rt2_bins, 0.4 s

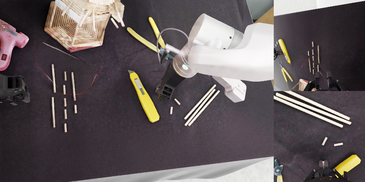R 429 -157 18, -1 -1 -100, -89 45 0, 3. L 386 176 89, 0 -57 -82, 0 82 -57, 18. Camera 159 184 709, 34 -35 -87, -13 -94 32

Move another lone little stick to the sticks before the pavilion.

0 102 194 148 133 131 57 255 128 128 128 128 128 128 189
